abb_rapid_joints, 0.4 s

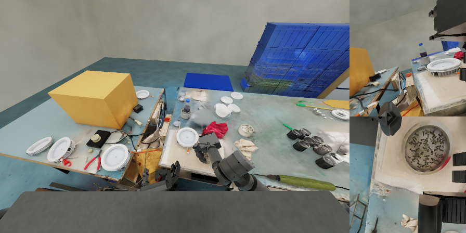R joints -96 100 -156 115 114 85 23, 381 -196 69, -26 -22 -94, -85 51 11, 105, tips -59 -36 150, -93 -155 147, -68 -174 144, -6 -90 63. L joints -44 -102 -88 118 -68 -71 18, 283 91 93, 94 28 -20, 31 -94 15, 122, tips -61 50 146, -91 185 128, -70 214 122, -11 105 32. Torso joints 68. Base. Camera 57 1 699, 71 0 -71, 0 -100 0
T_ROB_R: MoveAbsJ [-95.9,100.2,-156.5,115.1,113.7,85.5,23.4], vmax, fine, tool0;
T_ROB_R: g_MoveTo 104.8;
T_ROB_R: Set_thumb [-59.2,-36.1,150.2];
T_ROB_R: Set_index [-92.5,-154.8,147.4];
T_ROB_R: Set_middle [-67.7,-173.5,144.1];
T_ROB_R: Set_ring [-5.7,-89.8,63.5];
T_ROB_L: MoveAbsJ [-44.3,-101.5,-88.5,118.1,-68.5,-70.5,18.2], vmax, fine, tool0;
T_ROB_L: g_MoveTo 121.7;
T_ROB_L: Set_thumb [-60.7,50.1,145.8];
T_ROB_L: Set_index [-90.7,185.4,128.0];
T_ROB_L: Set_middle [-70.4,213.8,121.8];
T_ROB_L: Set_ring [-11.1,104.9,32.3];
Set_torso [67.9];
Set_base [0.0,0.0,0.0];

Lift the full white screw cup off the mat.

T_ROB_R: MoveAbsJ [-99.7,101.6,-152.9,112.8,111.5,79.3,23.4], vmax, fine, tool0;
T_ROB_R: g_MoveTo 108.7;
T_ROB_R: Set_thumb [-59.1,-36.2,150.2];
T_ROB_R: Set_index [-92.1,-154.2,147.4];
T_ROB_R: Set_middle [-67.2,-172.8,144.1];
T_ROB_R: Set_ring [-5.6,-89.9,63.9];
T_ROB_L: g_MoveTo 124.4;
T_ROB_L: Set_thumb [-60.5,50.7,145.6];
T_ROB_L: Set_index [-90.4,184.9,128.2];
T_ROB_L: Set_middle [-70.1,213.3,122.0];
